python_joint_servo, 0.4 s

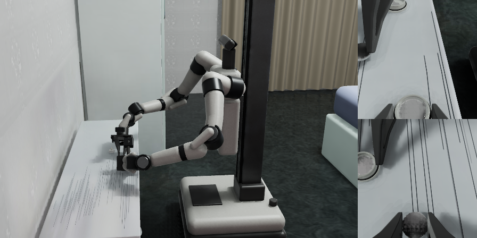R joints -27 19 -39 -94 -1 31 -56, 537 85 22, 5 74 -67, 100 -6 0, 18. L joints -15 49 -22 -87 22 -13 -78, 494 155 12, -4 -89 -45, -100 5 0, 28. Torso joints 243. Base. Camera 410 1812 826, -8 -94 -34, -100 8 0
right.servo_j([-0.467, 0.331, -0.687, -1.645, -0.021, 0.536, -0.980])
right.gripper.move(0.018)
left.servo_j([-0.264, 0.855, -0.385, -1.519, 0.391, -0.230, -1.354])
left.gripper.move(0.028)
torso.move(0.243)
base.move(0.000, 0.000, 0.000)

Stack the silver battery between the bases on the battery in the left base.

right.servo_j([-0.484, 0.381, -0.712, -1.805, 0.028, 0.645, -0.958])
right.gripper.move(0.015)
left.gripper.move(0.023)
base.move(0.000, 0.000, 0.001)
